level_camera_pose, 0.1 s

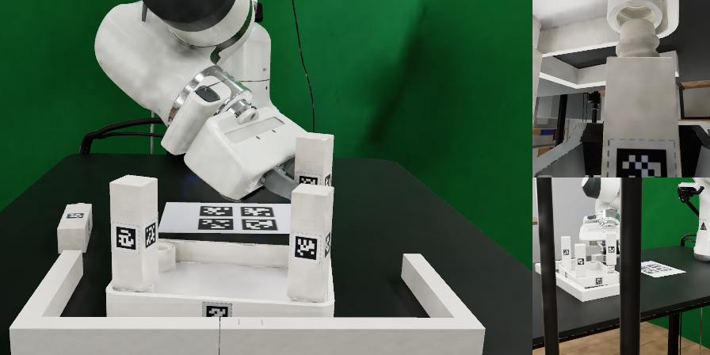R 49 171 646, 78 54 -32, 38 0 93, 31. Camera 276, 1 24 97, 100 -3 0
R512543411578554468538500593031

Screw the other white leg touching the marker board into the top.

R512545411578554468538500593021
